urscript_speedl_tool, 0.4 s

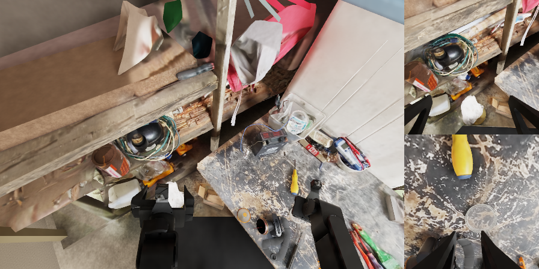R 356 722 83, 7 99 14, 92 -1 -40, 31. L -102 500 111, -9 50 86, 99 14 2, 99. Base. Camera 790, 0 87 49, 100 1 0

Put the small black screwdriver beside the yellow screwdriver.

speedl(in_tool([-0.143, 0.019, -0.019, -0.01, -0.01, 0.16]), a=5) # right
rq_move(175) # right
speedl(in_tool([0.000, 0.000, 0.000, 0.00, 0.00, 0.00]), a=5) # left
rq_move(2) # left
set_base([0.000, 0.000, 0.000])
